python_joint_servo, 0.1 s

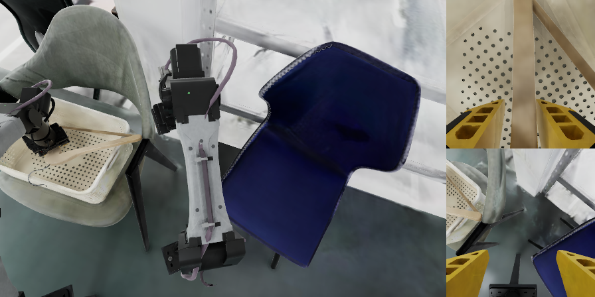R joints -13 77 97 -84 -6 -11, 271 -277 309, 45 1 -90, -1 -100 -1, 74. L joints -19 131 108 -58 -7 -34, 460 92 48, 19 7 -98, 27 -96 -2, 33. Camera -67 -186 851, 37 -26 -89, -38 -92 11
right.servo_j([-0.234, 1.342, 1.687, -1.469, -0.102, -0.194])
right.gripper.move(0.074)
left.servo_j([-0.340, 2.294, 1.882, -1.009, -0.122, -0.600])
left.gripper.move(0.033)

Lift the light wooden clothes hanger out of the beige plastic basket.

right.gripper.move(0.042)
left.servo_j([-0.339, 2.294, 1.882, -1.009, -0.121, -0.596])
left.gripper.move(0.000)
